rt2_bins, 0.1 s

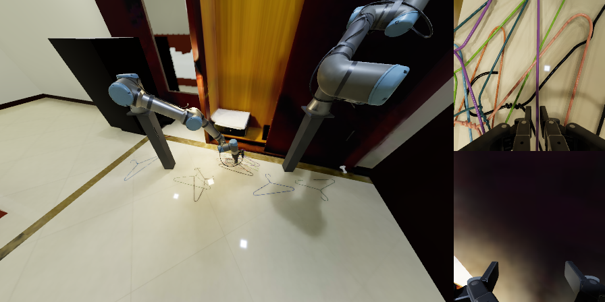R 149 -709 1064, 86 14 -49, 12 -99 -8, 87. L 40 -95 25, 1 -18 -98, -100 6 -2, 14. Camera -891 -8 1075, 73 2 -68, 3 -100 0

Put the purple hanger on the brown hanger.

0 128 128 128 128 128 128 0 128 128 128 128 128 128 255
